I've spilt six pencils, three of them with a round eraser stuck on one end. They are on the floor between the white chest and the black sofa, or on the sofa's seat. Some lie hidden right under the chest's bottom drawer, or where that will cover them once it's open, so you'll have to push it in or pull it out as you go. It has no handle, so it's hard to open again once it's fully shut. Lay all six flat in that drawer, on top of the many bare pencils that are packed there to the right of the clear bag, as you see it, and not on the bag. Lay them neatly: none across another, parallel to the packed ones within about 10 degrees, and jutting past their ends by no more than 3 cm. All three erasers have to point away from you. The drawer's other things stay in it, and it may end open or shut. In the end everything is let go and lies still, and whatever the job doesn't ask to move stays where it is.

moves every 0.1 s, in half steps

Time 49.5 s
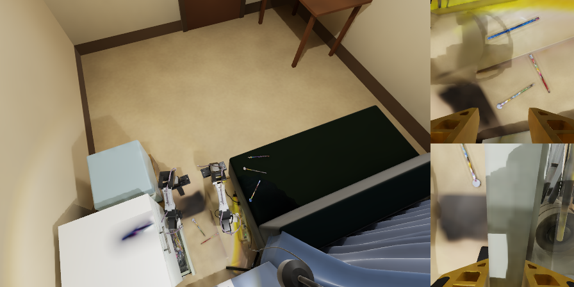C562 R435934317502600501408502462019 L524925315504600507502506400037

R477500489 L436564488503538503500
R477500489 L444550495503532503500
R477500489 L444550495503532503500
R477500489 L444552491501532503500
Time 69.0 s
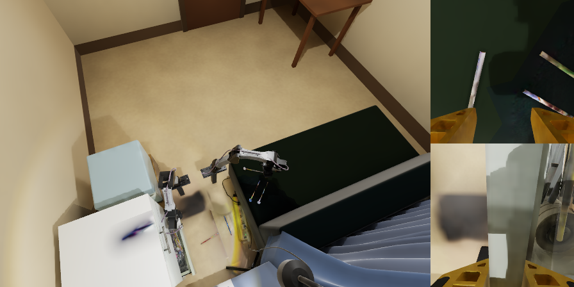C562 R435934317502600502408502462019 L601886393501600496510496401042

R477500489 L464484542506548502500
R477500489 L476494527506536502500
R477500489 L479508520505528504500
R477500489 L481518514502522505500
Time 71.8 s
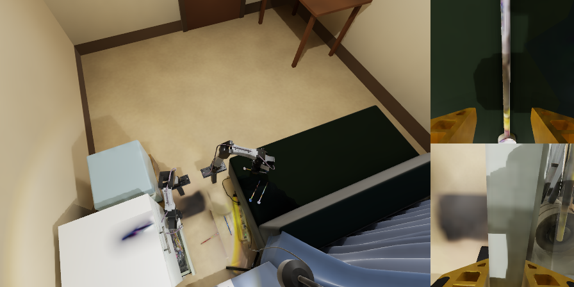C562 R435934317502600502408502462019 L583898405499600501479501402042

R477500489 L482528502499498504500
R477500489 L491528501
R477500489 L489530500
R477500489 L489524500
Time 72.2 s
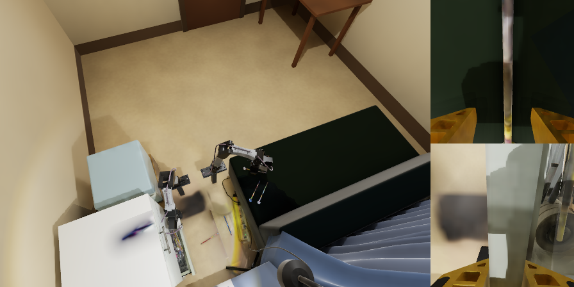C562 R435934317502600502408502462019 L582902405499600501480501402042

R477500489 L494520498
R477500489 L499518497
R477500489 L499518497
R477500489 L497520497
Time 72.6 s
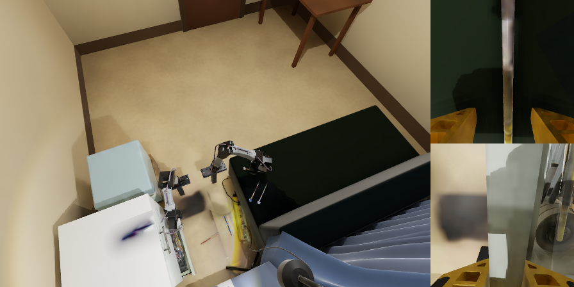C562 R435934317502600502408502462019 L581905405499600501480501402042

R477500489 L497520497
R477500489 L499514497
R477500489 L499510497
R477500489 L499506497
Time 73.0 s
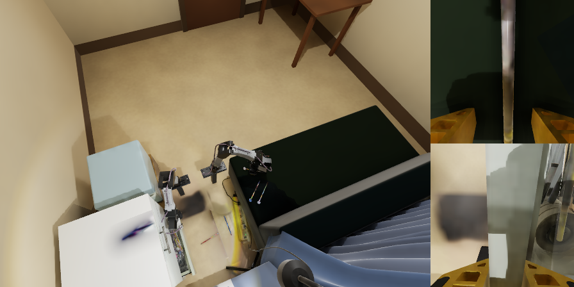C562 R435934317502600502408502462019 L581906405499600501480501402042

R477500489 L499506497
R477500489 L499506497
R477500489 L499506497
R477500489 L499506497
R477500489 L498506499
R477500489 L498506499
R477500489 L498506499
R477500489 L500506500
R477500489 L500506500
R477500489 L500506500
R477500489 L500504500
R477500489 L500504500
R477500489 L500504500
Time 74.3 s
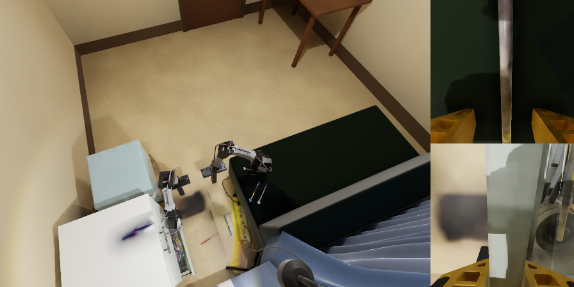C562 R435934317502600502408502462019 L581906405499600500480500402042

R477500489 L500504500501500503460
R477500489 L500504500501500503460
R477500489 L501504498499500502483
R477500489
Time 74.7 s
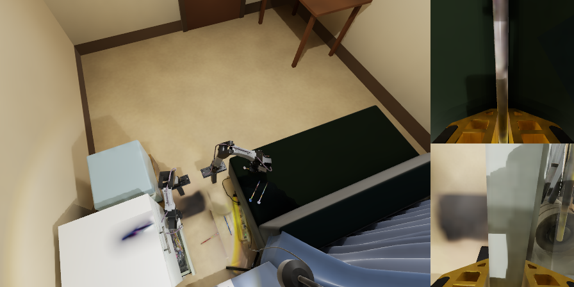C562 R435934317502600502408502462019 L581906405499600501480501402005

R477500489
R477500489
R477500489 L499474497500506500497
R477500489 L500446496500512500497
R477500489 L507438494499528497497
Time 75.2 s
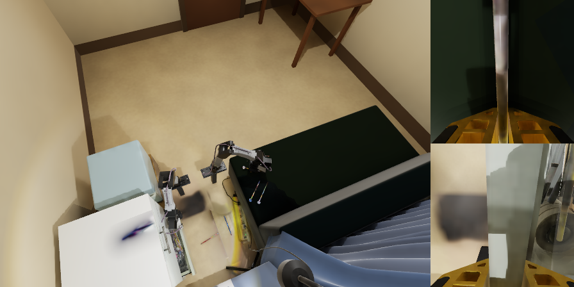C562 R435934317502600502408502462019 L579904405495600501478500402004

R477500489 L521438491497542490497
R477500489 L517458490499552491497
R477500489 L514470491498558493497
R477500489 L512476492500560494497
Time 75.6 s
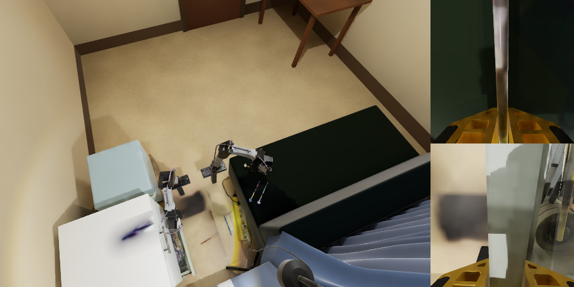C562 R435934317502600502408502462019 L581900405496600500458499409004

R477500489 L511478489500562494497
R477500489 L511476487500564494497
R477500489 L511476487500564494497
R477500489 L511478487498564493497
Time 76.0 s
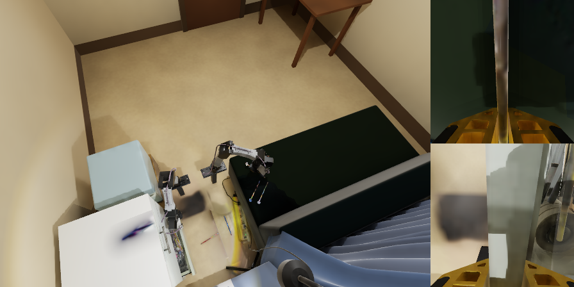C562 R435934317502600502408502462019 L581899404496600501435498424004

R477500489 L511478487498564493497
R477500489 L511478487500564494497
R477500489 L511476487500564494497
R477500489 L511476487498564493497
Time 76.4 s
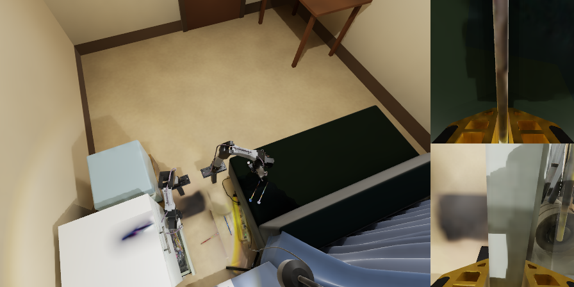C562 R435934317502600502408502462019 L582899403496600501417497445004

R477500489 L511474487498564493497
R477500489 L511474487500564494497
R477500489 L510476485500564494497
R477500489 L510476487498564493497
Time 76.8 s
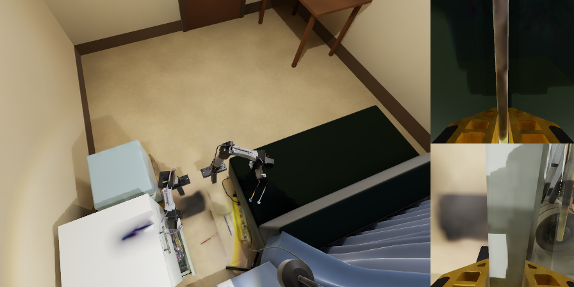C562 R435934317502600502408502462019 L582898401496600501405497470004

R477500489 L511476489498564493497
R477500489 L511476489500564494497
R477500489 L510476485500564494497
R477500489 L510482485500564494497
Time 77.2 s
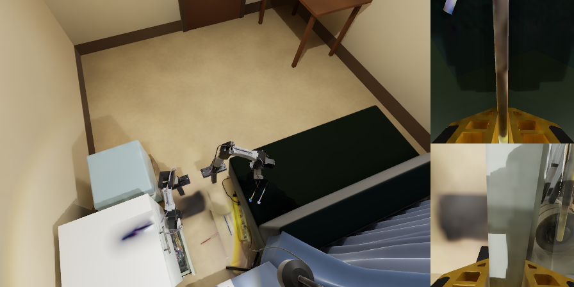C562 R435934317502600502408502462019 L582898400497600501400497498004

R477500489 L511486487500564494497
R477500489 L510500491500552494497
R477500489 L509510493500538494497
R477500489 L505518493500528494497
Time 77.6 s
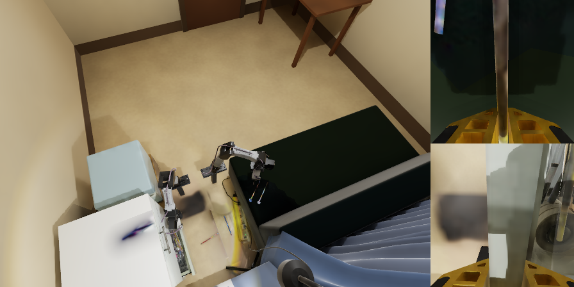C562 R435934317502600502408502462019 L584899399498600501402498519004

R477500489 L496522494501522498497
R477500489 L496516494503518499497
R477500489 L498512495501516498497
R477500489 L498512495501514498497
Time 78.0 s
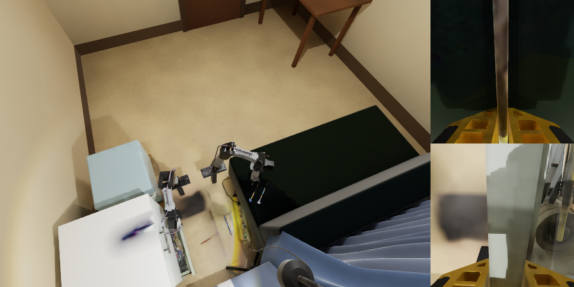C562 R435934317502600502408502462019 L584903399498600501403498525004

R477500489 L496514494501514498497
R477500489 L498514495501512498497
R477500489 L498508495503510499497
R477500489 L498502495503510499497
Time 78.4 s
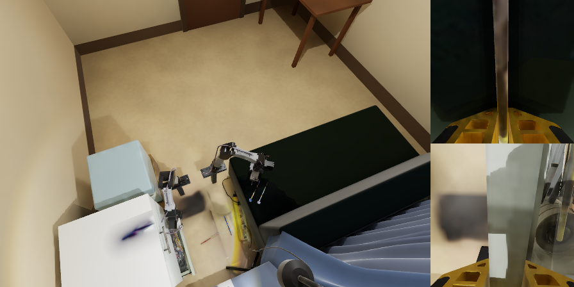C562 R435934317502600502408502462019 L583905399498600501404498527004

R477500489 L498498495501508498497
R477500489 L498496495501508498497
R477500489 L499496497501506498497
R477500489 L500496496501506498497
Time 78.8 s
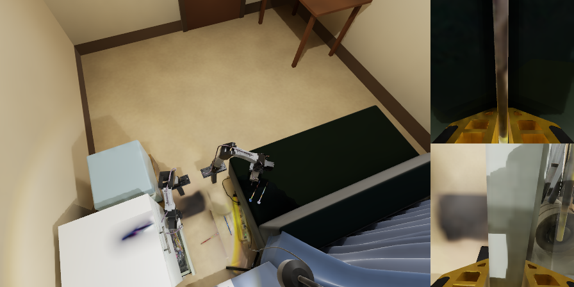C562 R435934317502600502408502462019 L583906399498600501404498528004

R477500489 L499496497
R477500489 L499496497
R477500489 L500496500
R477500489 L500496500
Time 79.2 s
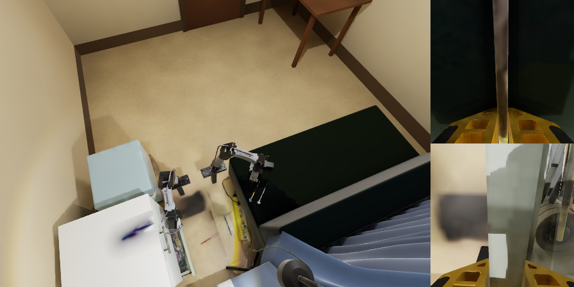C562 R435934317502600502408502462019 L583906398498600501405498530004

R477500489 L501496503
R477500489 L500494500
R477500489 L500494500
R477500489 L500494500
R477500489 L500494500
R477500489 L500496500
R477500489 L500496500
R477500489 L500496500
R477500489
R477500489
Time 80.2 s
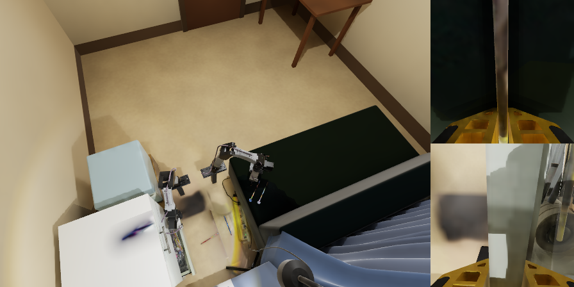C562 R435934317502600502408502462019 L583905398499600501405498531004

R477500489
R477500489
R477500489 L500500500500500500525
R477500489 L500500500500500500525
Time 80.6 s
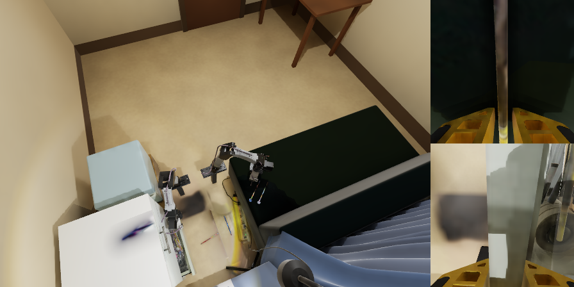C562 R435934317502600502408502462019 L583905398499600501405498531012

R477500489 L500500500500500500516
R477500489
R477500489
R477500489
R477500489 L502484501500500494500
R477500489 L502468501498500488500
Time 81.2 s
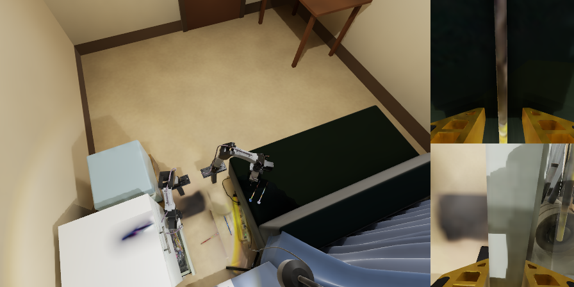C562 R435934317502600502408503462019 L583904399500600501405500531028

R477500489 L502446501497500481500
R477500489 L500434500494500476500
R477500489 L484434470497504486500
R477500489 L468436440501506498500
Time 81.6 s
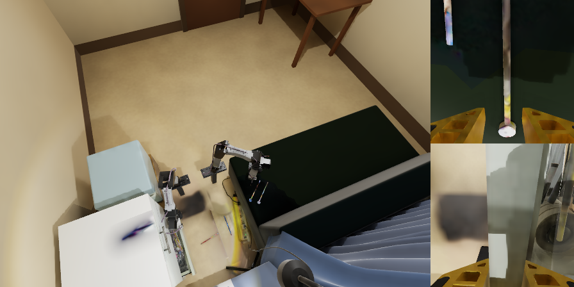C562 R435934317502600502408503462019 L581894396510599499406510533028

R477500489 L463456421502508505500
R477500489 L473466421500504500500
R477500489 L473476427502500501500
R477500489 L485480451
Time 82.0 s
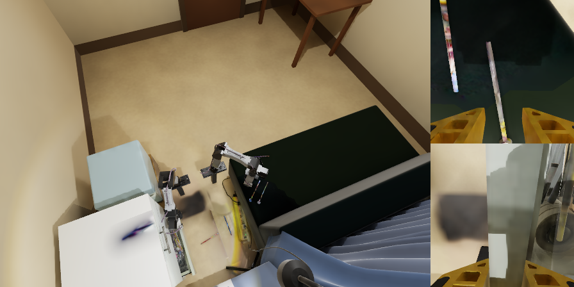C562 R435934317502600502408503462019 L574890384507600500409506541028

R477500489 L488482450500496500500
R477500489 L482488441501498503500
R477500489 L473492427502500505500
R477500489 L485498445
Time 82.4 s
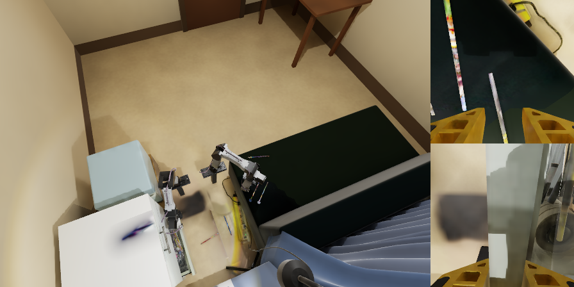C562 R435934317502600502408503462019 L569887373507600500411506544028

R477500489 L485506445504496506500
R477500489 L480508436503498508500
R477500489 L473508422503502508500
R477500489 L484506444503498508500
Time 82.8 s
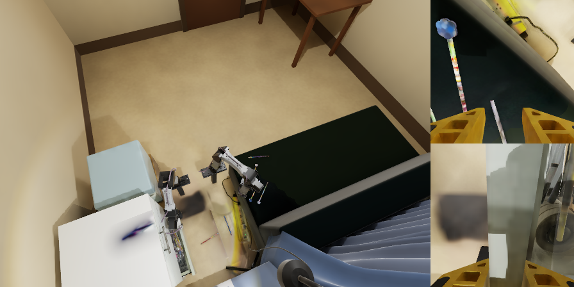C562 R435934317502600502408503462019 L564888363504600502412503548028

R477500489 L484510444503498508500
R477500489 L479514434502500507500
R477500489 L470520419503502510500
R477500489 L479516440503500510500
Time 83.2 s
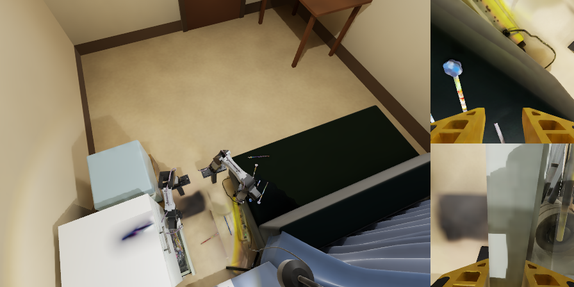C562 R435934317502600502408503462019 L559890353502600503414500552028

R477500489 L478522442501498509505
R477500489 L474526436501500509505
R477500489 L466532422500504511500
R477500489 L474528440501502509500
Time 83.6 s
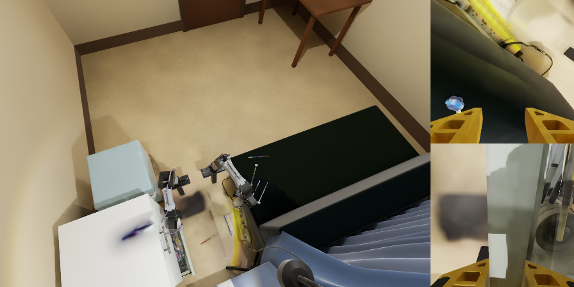C562 R435934317502600502408503462019 L553893345499600505417496555032

R477500489 L475532443499500508500
R477500489 L476536437497502507500
R477500489 L468546423498504510500
R477500489 L476540441498502510500
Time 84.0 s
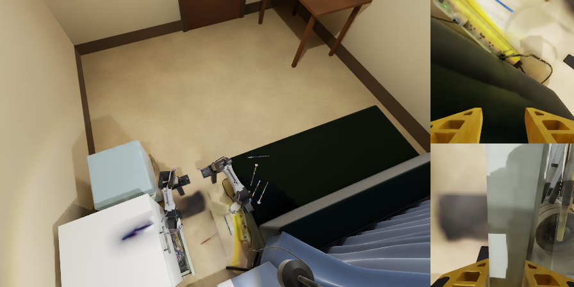C562 R435934317502600502408503462019 L548899337497600505419494559032

R477500489 L475544443499500508500
R477500489 L472546441497502507500
R477500489 L464560434498504510500
R477500489 L472548450498502510500
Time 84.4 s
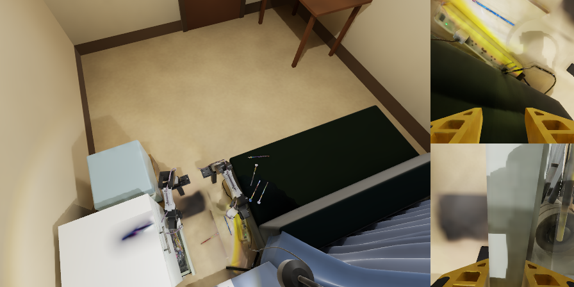C562 R435934317502600502408503462019 L544904329496600504421494562032

R477500489 L471552454498502510506
R477500489 L468556451497504507506
R477500489 L459572447500506511500
R477500489 L464566466506504513500
